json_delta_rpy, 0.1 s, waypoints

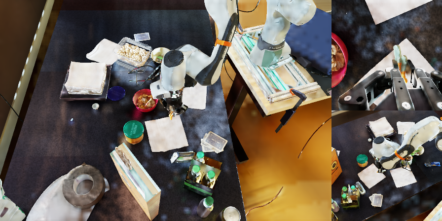R 579 191 62, -2 -1 -100, -64 77 1, 18. Camera 811 755 1016, -18 -51 -84, -95 32 1

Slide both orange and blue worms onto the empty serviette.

{"arm": {"position": {"x": -73.5, "y": -60.1, "z": 6.6}, "rotation": {"roll": 1.0, "pitch": -1.1, "yaw": 9.9}, "grip": 0.00}}
